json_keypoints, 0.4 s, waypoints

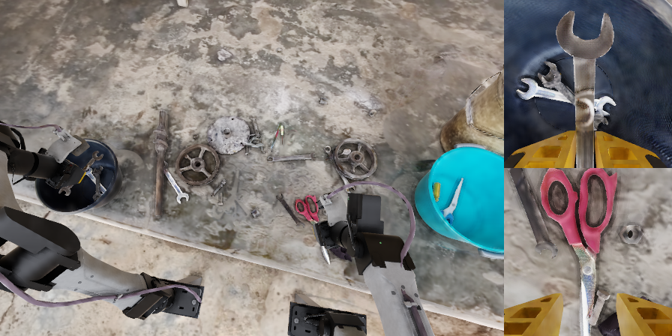R 252 -192 81, 26 15 -95, 42 -91 -3, 35. L 284 520 131, 19 -11 -97, -36 -93 4, 11. Camera 147 1 753, 34 6 -94, 16 -99 0
{"right": {"points": [220.7, -210.5, 195.7, 239.9, -167.4, 82.0, 263.3, -217.2, 80.4]}, "left": {"points": [261.0, 533.8, 248.1, 278.8, 505.8, 131.7, 289.9, 535.0, 130.6]}}

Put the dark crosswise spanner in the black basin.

{"right": {"points": [217.9, -206.0, 167.8, 235.3, -165.8, 52.6, 258.9, -216.7, 52.0]}, "left": {"points": [254.0, 545.2, 209.0, 277.5, 524.8, 92.7, 283.7, 543.8, 92.3]}}
